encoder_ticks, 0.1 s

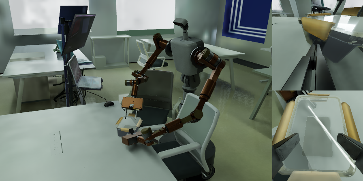R joints 162 -109 -114 -48 26 60 -10, 523 204 92, 36 56 -75, 85 -53 0, 67. L joints 41 67 -72 -37 -117 72 103, 594 353 37, 18 -93 -30, -98 -20 1, 0. Camera 1032 1743 896, -32 -88 -34, -94 34 0
3887,811,746,1507,2348,2730,1932,67,2517,2812,1226,1628,714,2862,3225,0

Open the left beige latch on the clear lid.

3893,808,746,1513,2343,2742,1938,67,2523,2813,1230,1609,717,2852,3215,0
